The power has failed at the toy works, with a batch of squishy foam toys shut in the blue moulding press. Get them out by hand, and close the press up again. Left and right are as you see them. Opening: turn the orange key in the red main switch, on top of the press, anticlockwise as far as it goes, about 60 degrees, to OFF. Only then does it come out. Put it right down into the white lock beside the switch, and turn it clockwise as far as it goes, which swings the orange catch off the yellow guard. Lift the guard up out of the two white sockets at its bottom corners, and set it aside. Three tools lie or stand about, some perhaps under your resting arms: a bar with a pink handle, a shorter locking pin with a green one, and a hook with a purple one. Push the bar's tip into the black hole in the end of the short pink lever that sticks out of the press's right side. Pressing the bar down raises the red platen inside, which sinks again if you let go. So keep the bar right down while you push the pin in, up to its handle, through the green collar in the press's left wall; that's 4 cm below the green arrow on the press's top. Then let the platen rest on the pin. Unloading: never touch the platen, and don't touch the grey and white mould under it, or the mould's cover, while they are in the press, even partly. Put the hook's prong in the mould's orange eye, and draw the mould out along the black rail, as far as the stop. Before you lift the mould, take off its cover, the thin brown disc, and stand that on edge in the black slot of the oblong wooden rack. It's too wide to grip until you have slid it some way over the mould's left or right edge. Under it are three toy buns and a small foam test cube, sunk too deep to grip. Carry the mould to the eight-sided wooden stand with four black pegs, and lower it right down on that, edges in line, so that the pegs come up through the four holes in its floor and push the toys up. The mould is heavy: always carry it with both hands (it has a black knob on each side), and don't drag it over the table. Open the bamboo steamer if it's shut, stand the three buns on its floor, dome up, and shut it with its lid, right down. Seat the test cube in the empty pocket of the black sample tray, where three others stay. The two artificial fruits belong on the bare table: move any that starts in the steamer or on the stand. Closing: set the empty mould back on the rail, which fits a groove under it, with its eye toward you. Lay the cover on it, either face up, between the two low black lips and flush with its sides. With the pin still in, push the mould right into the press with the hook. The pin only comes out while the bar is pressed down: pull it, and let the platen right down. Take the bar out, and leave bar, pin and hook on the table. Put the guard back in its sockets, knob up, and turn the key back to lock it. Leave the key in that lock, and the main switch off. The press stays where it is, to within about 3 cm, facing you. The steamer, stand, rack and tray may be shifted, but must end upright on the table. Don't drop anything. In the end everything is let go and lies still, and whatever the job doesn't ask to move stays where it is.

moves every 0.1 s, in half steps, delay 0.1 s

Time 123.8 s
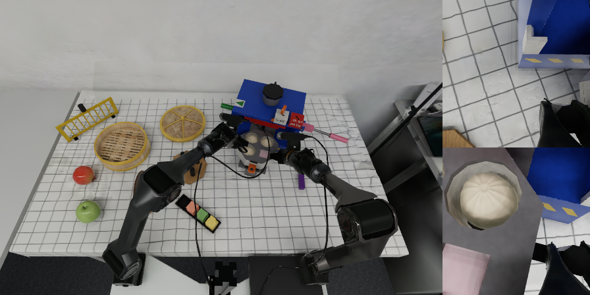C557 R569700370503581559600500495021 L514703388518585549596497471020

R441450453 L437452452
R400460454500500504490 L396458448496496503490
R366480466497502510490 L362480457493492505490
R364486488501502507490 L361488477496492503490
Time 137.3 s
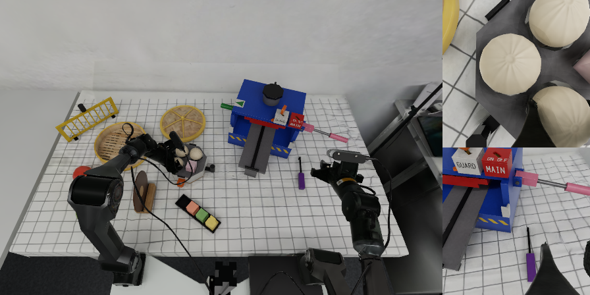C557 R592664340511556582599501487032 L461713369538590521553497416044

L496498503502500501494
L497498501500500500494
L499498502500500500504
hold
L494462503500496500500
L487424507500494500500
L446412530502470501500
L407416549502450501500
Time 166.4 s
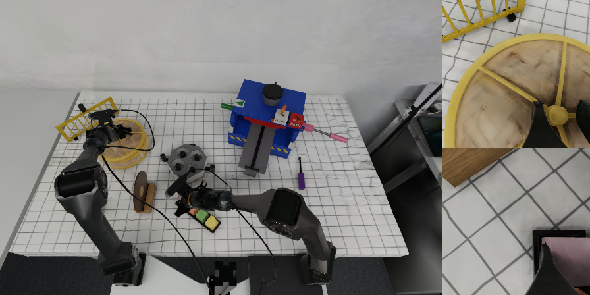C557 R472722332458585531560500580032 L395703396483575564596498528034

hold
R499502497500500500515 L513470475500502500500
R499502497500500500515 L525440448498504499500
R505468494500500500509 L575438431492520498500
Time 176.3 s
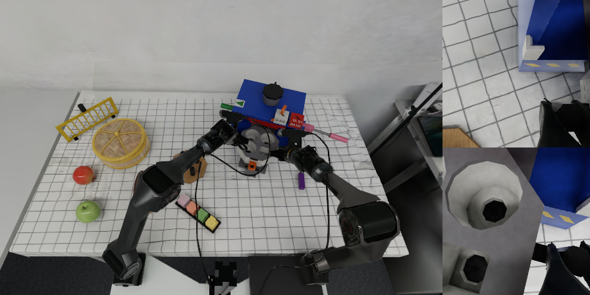C557 R569697371502580561600500496021 L514700388518585550595497470020

R502534492 L501536494496500503490
R501530494 L498530495
R502524496 L498524495
R502518496494500499490 L500520496
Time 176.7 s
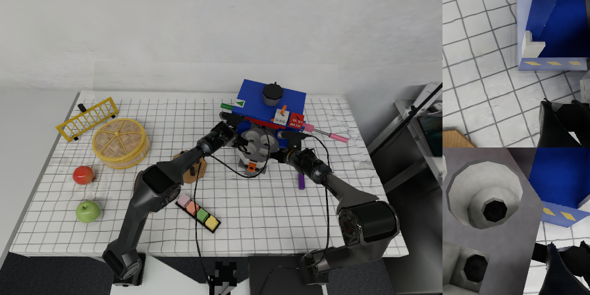C557 R569699371502579561600501496022 L514702388518585550595497470020

R504516497494500499490 L500518496
R504516497 L500518496
R504516497 L500516496
R502514496 L500514496
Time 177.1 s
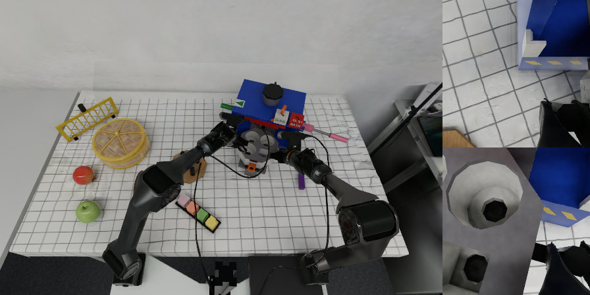C557 R569700371502579561600501496022 L514702388518585549595497470020

R503510495 L497510496
R503508495 L497508496
R502506496 L496506498
R502506496 L498504499
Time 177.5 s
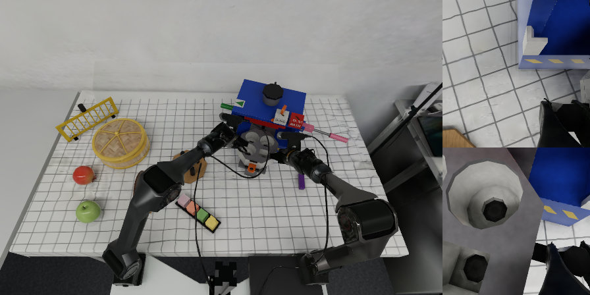C557 R569700371502580560600501497022 L514703388518585549595497470020

R502504496 L498504499
R502504496 L498504499
R502504496 L498504499
R502504496 L498504499
R502504496 L498504499
R502504496
R502504496
R502502496
R502502496
R502504496
hold
R501502498498502499514 L498502499499500502514
R501502498500502500512 L498502499499500502513
R503472477500500500509 L491470479499500502510
R500438457 L483438459
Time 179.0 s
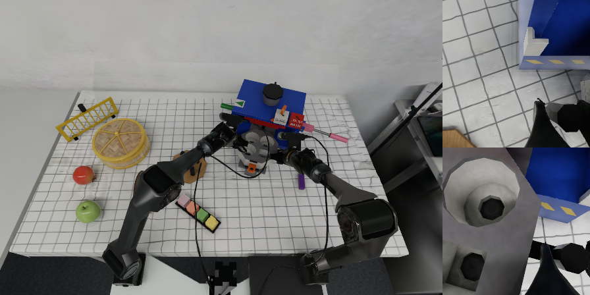C557 R570700370503581559600500495032 L513702388517585549596498470032

R537450425510500503500 L448430426498496499500
R571482402518502509500 L421440400498494499500
R586536405521504504500 L395462386500490500500
R580564424525506500500 L388476385500490500500
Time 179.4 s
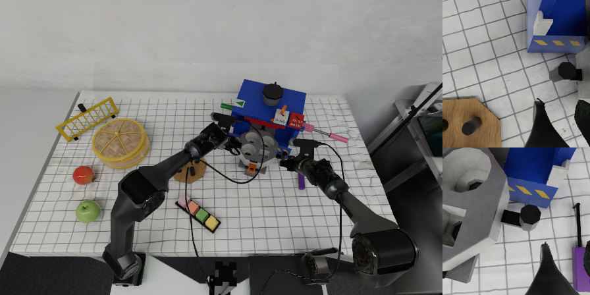C557 R580697355502578562600503494032 L501690374515585550596498474032

R555562454524506497500 L387480384503490499500
R540550476522506496500 L387480384503490499500
R529550488518504496500 L385480384504490497500
R527562487512506495500 L385480384504490497500
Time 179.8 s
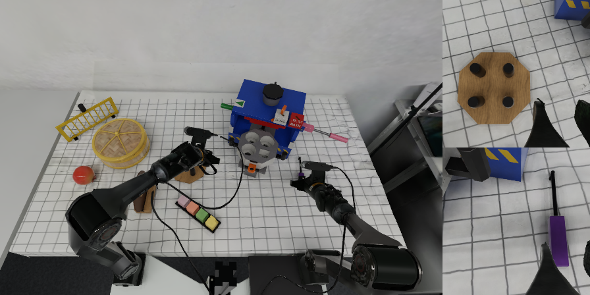C557 R589710346506572569600501490032 L478684352512584553598499480032

R520544492506504497500 L381484386501488498500
R513518498506504497500 L377488386500488500500
R504500505507502499500 L367498388499486502500
L361504391499486502500
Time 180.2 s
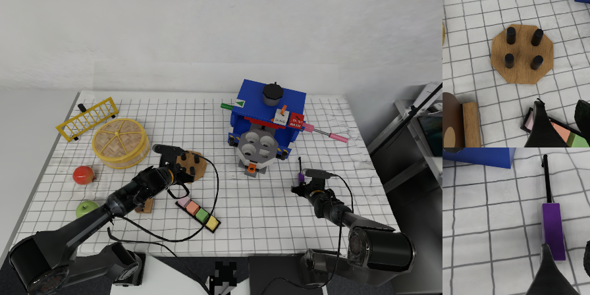C557 R590714346508571570599500488032 L461680336511582556599497485032

L366518407498486504500
L373530418496486503500
L402538442495490502500
L428540460495494502500
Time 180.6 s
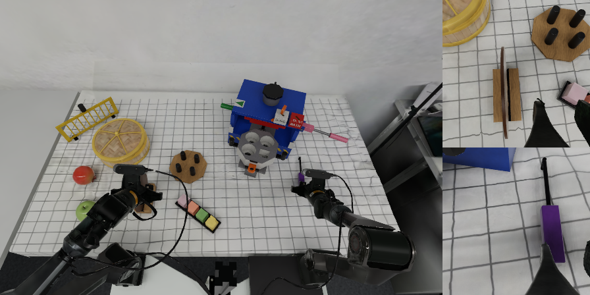C557 R590714346508570571599501488032 L438681323504580560600498496032

L449538476496498498500
L459536488499500497500
L480524494
L500512500502506496500
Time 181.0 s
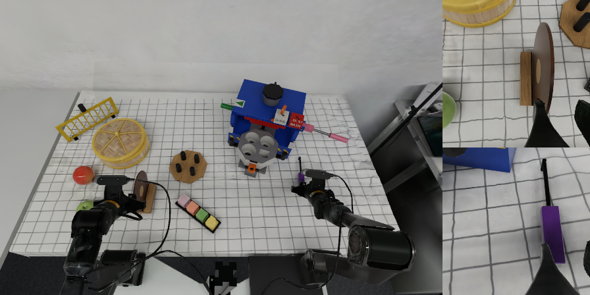C557 R590714346508570571599501488032 L428686319500581559600500500032

L511506501501504494500
L509506500
L509506500
L506504501
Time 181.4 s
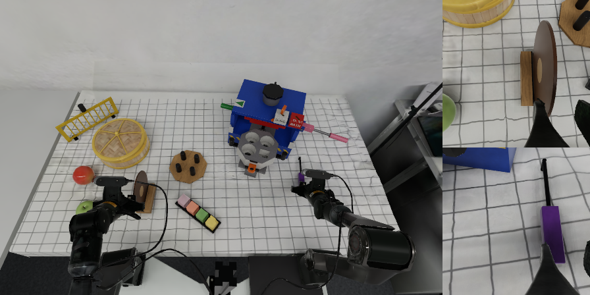C557 R590714346508570571599501488032 L429687319503581559600498498032

L504502502
hold
hold
hold
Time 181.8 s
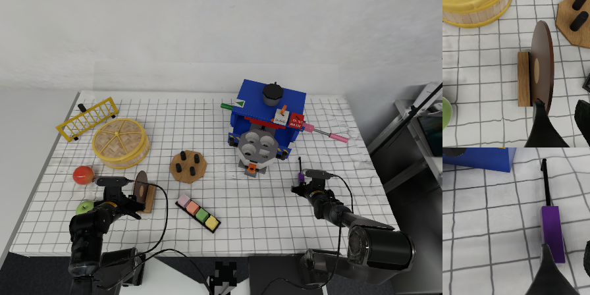C557 R590714346508570571599501488032 L429687319504580559600497497032

R502514513500500500512 L500520513
R502528526500500500512 L501540528
R504536536500500500506 L501552537
R505532546 L499552540
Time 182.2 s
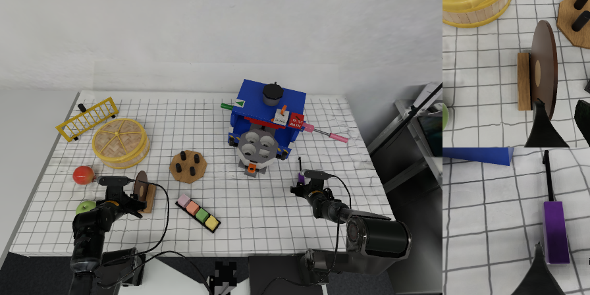C557 R591719347508572569599501488044 L430692322505581559600496497032

R505528550 L497532528
R505528550507500499500 L497516514
R504516536507500499500 L497506505
R503502524 L499504502
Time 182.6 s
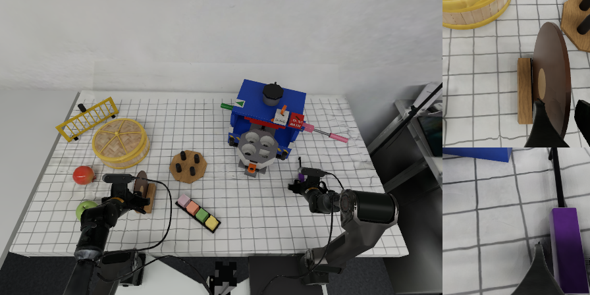C557 R591725353507572569599501489044 L430696326504580560600496498032

R502494514
R501492512
R501492512
R502492510
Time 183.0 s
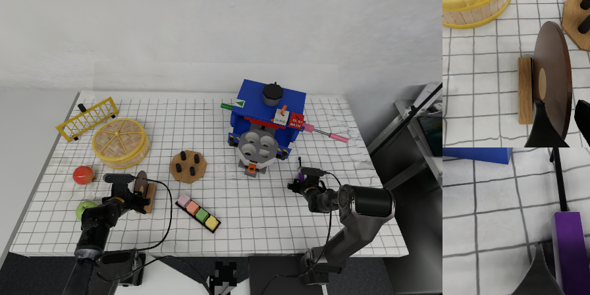C557 R591725354508571570599501489044 L430696326504581559600497498032

R503494508
R500496504
R501498503
hold
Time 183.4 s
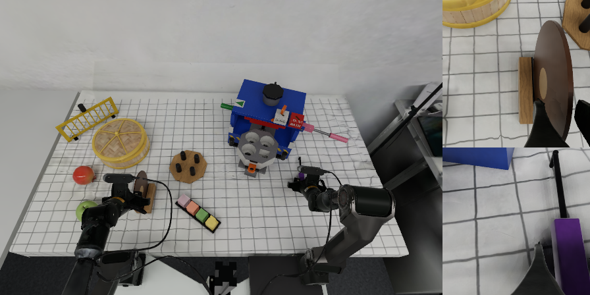C557 R591725355508570571599501488044 L430696326504581559600497498032

hold
hold
R500498500500500500460 L500498500502500501468
R500498500500500500460 L500498500502500501468
R500500500500500500472 L500500500502500501483
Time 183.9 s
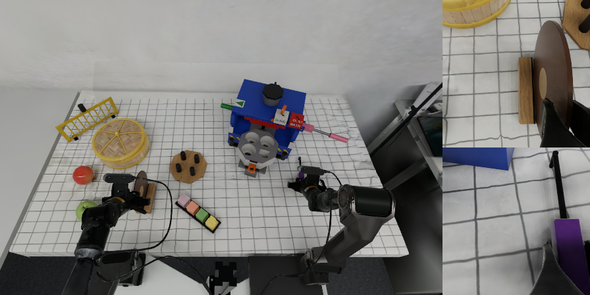C557 R591725355508570571599501488022 L430696326503581559600497498004

R500500500500500500480
R499462497500500500480 L500470500
R498424495500500500480 L500440500
R484408465498496499490 L507408499503508506497
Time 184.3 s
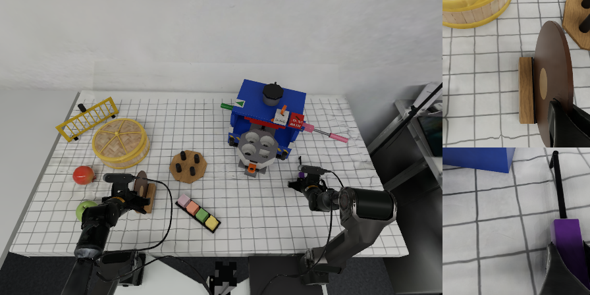C557 R591720355508570571599501488022 L430694326504581558600497498004

R472414436496494500490 L513390498508518511497
R466442426493492501490 L527388496516536522497
R467468424490492502490 L539390494524552533497
R471480435490494502490 L549390492530564538497
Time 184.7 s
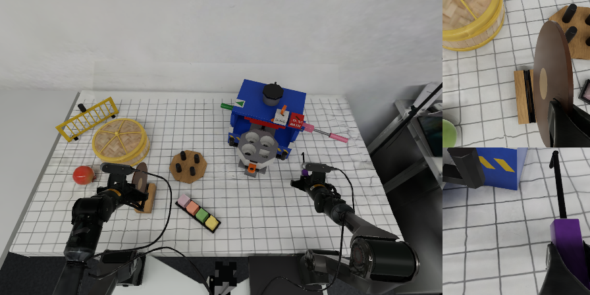C557 R588706347505569572600501492022 L434677327507578562598507480004

R475480444493494501490 L548388494534564538497
R463472433494494499490 L554400501537562537497
R448464419494490499490 L560412511540560536497
R444466417493492496490 L566432525542556536497
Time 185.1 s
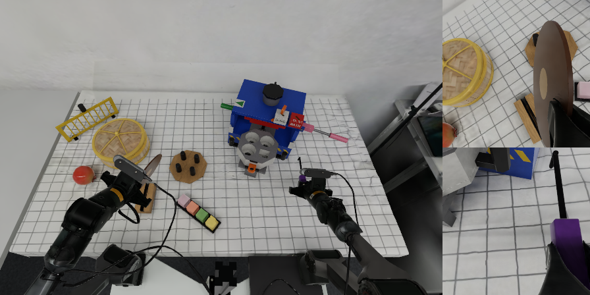C557 R580700337499570571600503498022 L445660328518567572578534448004

R451472425491494495490 L571450537544556537497
R457478444494496495490 L582468550547556536497
R457474457497494496490 L592482557549558537497
R449472464499494497490 L599502565549558539497
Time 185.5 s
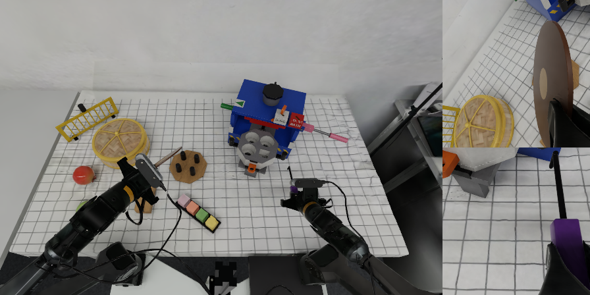C557 R568695326495574567600501507022 L460654337532552579546564439004

R442470468499494497490 L603512570551558540497
R423468466498490499490 L602522573549556539497
R405468466498486499490 L601526575549554537497
R407474472499486497490 L599530574543554529497
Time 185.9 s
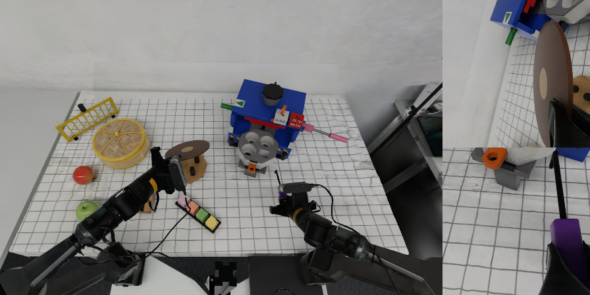C557 R555690320488575566599503515022 L476658348545542579515583447004

R413478477500486496490 L600532572538554522497
R451486490501494494490 L599532570535556516497
R485492499503500495490 L599530570533556510497
R506496505503502495490 L599522570533560501497
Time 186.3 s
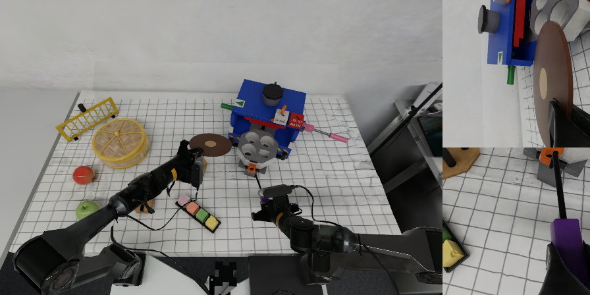C557 R543688317482575563597504523022 L493669360563537568489591461004

R510498507503504495490 L598518571534562495497
R510498507505502496490 L597518569535562489497
R508498506505502496490 L595520565536564483497
R506498505503502495490 L581524551529548483497
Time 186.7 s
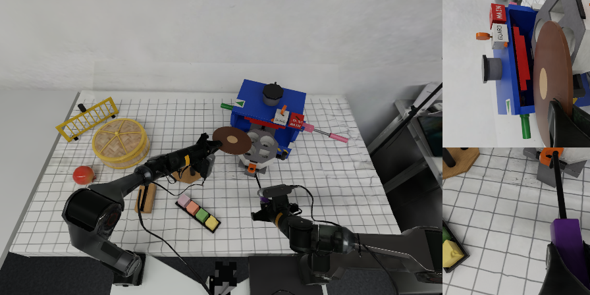C557 R544688317483575564597503522022 L512677373587524544482597483004

R507500504 L569526541523534487497
R504500502 L551528531514516491497
L544528523510508494497
L529524513507502495497
